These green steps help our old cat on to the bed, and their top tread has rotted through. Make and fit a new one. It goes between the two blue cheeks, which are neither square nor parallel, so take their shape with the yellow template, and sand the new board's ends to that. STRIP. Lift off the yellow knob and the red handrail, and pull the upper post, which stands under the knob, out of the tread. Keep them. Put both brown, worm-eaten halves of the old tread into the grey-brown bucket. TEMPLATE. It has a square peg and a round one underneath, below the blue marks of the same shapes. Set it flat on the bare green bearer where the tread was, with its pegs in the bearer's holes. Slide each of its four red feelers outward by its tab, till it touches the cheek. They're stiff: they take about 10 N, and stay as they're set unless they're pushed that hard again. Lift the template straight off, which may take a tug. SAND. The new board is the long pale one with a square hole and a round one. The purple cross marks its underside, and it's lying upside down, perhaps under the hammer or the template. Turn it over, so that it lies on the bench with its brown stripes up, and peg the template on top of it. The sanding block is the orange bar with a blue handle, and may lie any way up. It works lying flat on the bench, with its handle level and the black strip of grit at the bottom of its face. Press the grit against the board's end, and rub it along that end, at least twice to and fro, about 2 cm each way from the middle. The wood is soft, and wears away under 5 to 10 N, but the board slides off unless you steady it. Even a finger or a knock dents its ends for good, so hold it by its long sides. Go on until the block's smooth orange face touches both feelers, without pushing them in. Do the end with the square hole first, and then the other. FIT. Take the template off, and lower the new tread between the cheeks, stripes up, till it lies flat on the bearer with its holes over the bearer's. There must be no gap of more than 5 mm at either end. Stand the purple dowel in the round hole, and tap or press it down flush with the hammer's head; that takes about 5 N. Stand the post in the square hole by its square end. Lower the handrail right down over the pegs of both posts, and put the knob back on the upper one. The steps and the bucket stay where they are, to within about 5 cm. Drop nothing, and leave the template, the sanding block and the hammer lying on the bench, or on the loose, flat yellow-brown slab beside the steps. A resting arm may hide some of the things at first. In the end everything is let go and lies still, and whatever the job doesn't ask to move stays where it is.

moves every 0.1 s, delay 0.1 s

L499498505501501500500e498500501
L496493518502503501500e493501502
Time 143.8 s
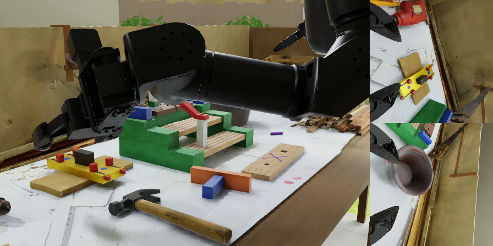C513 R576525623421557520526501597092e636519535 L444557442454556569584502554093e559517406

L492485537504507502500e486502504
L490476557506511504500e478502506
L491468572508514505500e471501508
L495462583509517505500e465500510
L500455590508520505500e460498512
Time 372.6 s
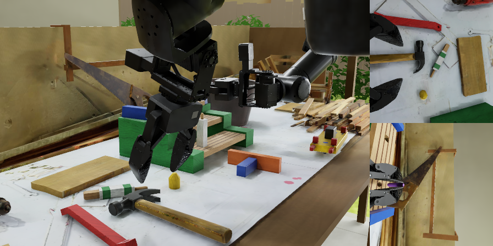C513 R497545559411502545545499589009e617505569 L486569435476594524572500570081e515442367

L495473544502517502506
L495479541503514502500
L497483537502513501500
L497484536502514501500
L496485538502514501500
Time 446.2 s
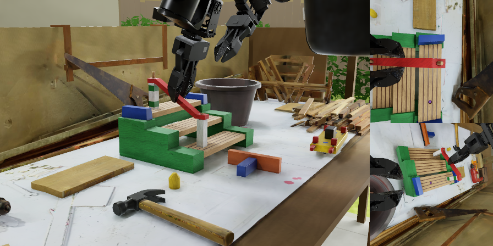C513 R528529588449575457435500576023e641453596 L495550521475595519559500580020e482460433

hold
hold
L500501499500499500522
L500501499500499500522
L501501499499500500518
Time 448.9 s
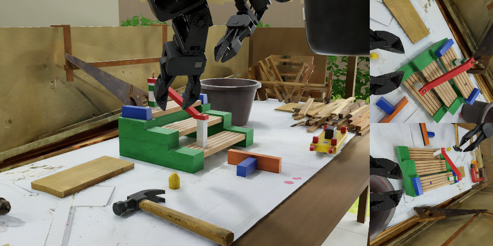C513 R528529588449575457435500576023e641453596 L494549483485584553596501527040e503452378

L500519471505513501500
L500519472503509500500
L501521473503510499500
L500523474505513499500
L498524472502509499500
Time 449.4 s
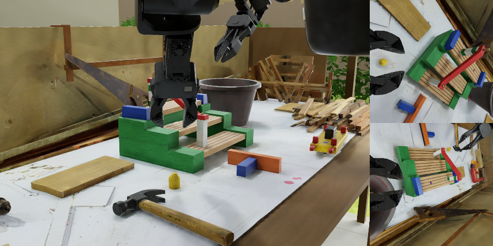C513 R528529588449575457435500576023e641453596 L493556472497578563600501504040e514452368

L500525476502510499500
L501524481504512499500
L500525480502510499500
L500518486501506500500
L501515493501505500500
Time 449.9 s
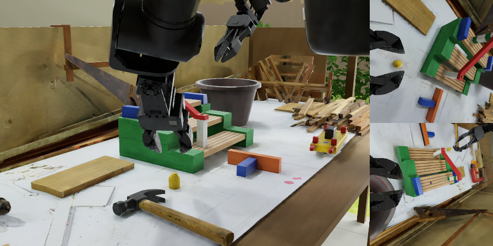C513 R528529588449575457435500576023e641453596 L493567463509574567599500485040e512453370

L503515497502506499500
L503514498501505499500
L503512497500504499500
L503509498501504499500
L502509498501504499500
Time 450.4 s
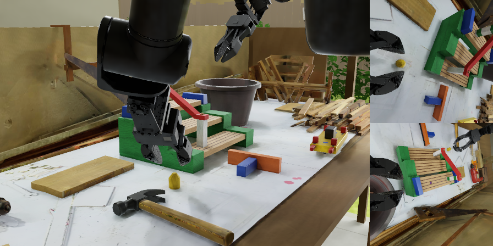C513 R528529588449575457435500576023e641453596 L493573462515572568597500477040e507456374

L502509498501503500500
L502509498501503500500
L502508498
L501505498
L502502499
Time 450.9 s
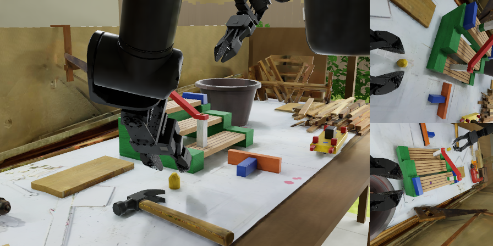C513 R528529588449575457435500576023e641453596 L493576461519571568596501473040e503458378

hold
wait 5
L501507504500501500505
L502513506500501500505
L504514506
L503510503
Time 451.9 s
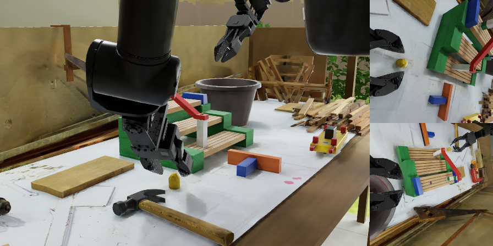C513 R528529588449575457435500576023e641453596 L494579463519571568596501472044e501460381

L502508503
L501507503
L502507502
L502506502
L502507503
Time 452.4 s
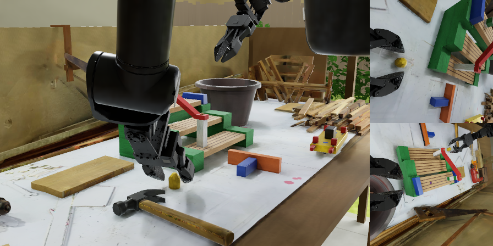C513 R528529588449575457435500576023e641453596 L495583464519571568596501472045e499462385

L501507503
L501504501
hold
hold
hold
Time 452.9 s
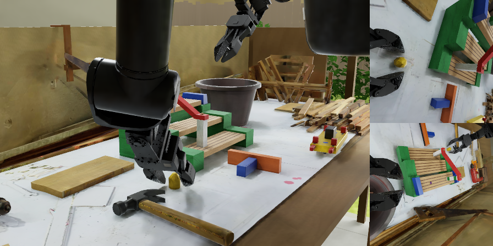C513 R528529588449575457435500576023e641453596 L495585465520571568596500472045e498464386

hold
L500500500500500500465
L500500500500500500465
L500500500500500500472
L500500500500500500487
L500500500500500500487
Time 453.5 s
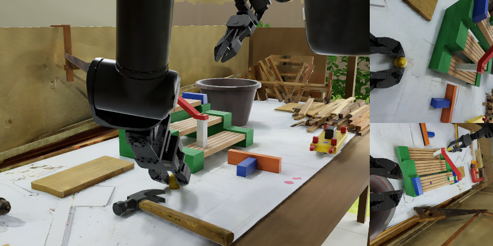C513 R528529588449575457435500576023e641453596 L495585465520571568596500472024e498463386

L500500500500500500487
L500494500
L500488500
L498471505
L497458510
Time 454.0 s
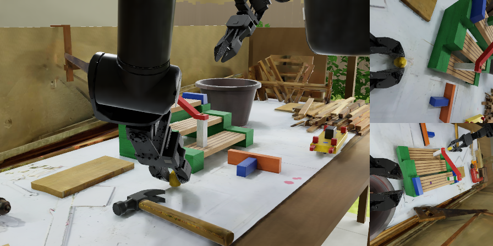C513 R528529588449575457435500576023e641453596 L496582465520571567596500472024e500461384

L493448522
L491447528502498501490
L490449535
L490452538
L489454542
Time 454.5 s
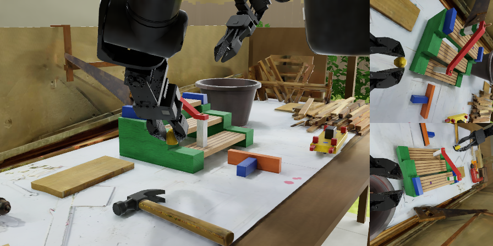C513 R528529588449575457435500576023e641453596 L493560475519572567597499474024e506454375

L489457543
L489460545
L489462546
L489464547501500502490
L489466548
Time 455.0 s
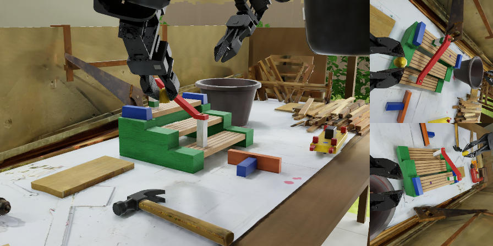C513 R528529588449575457435500576023e641453596 L488542496519571568597499475024e500451381

L491472542
L489477536
L490481532
L490482534501499501490
L491483535e486499527
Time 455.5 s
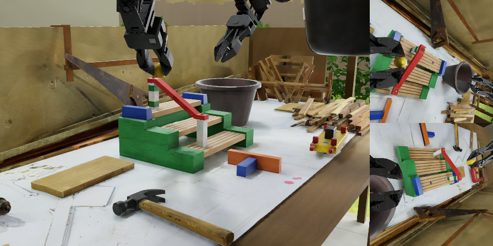C513 R528529588449575457435500576023e641453596 L485530515518571568597500475024e490448394

L492485532
L495489521
L495496517
L494500517
L495499518
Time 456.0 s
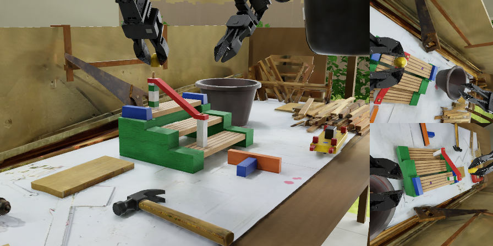C513 R528529588449575457435500576023e641453596 L482526527517571569597500475024e486448405

L496499514
L497499512
L498500510
L498499509
L498499506
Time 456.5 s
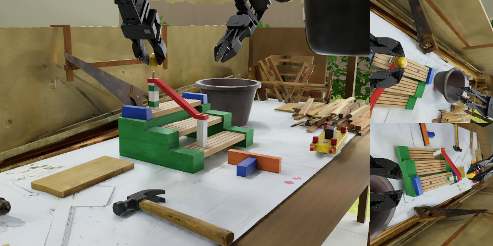C513 R528529588449575457435500576023e641453596 L480526533517571569597500475024e484448411

L499501503
L500504501
L500505501
L500504501
L500502500
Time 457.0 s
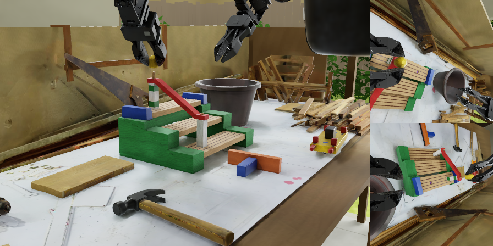C513 R528529588449575457435500576023e641453596 L480528534517570569597500475024e483448412

L499500500
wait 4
L499502501499499500490
L499505501
L499506501
L500506500
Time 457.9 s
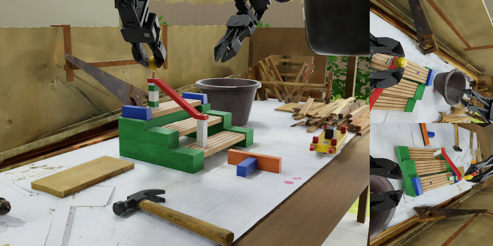C513 R528529588449575457435500576023e641453596 L479529534517571569597500476024e483449413

L500506500
L500506500
L500507500
L501507500
L501506500
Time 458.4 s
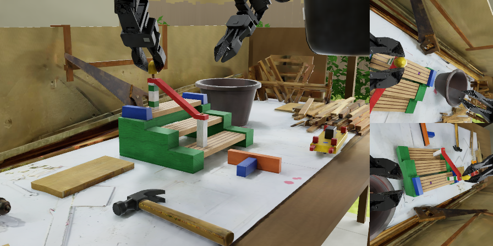C513 R528529588449575457435500576023e641453596 L479531534517571569597500476024e483450414

L500506500
L500507500
L500508499
L500505500
L500502500
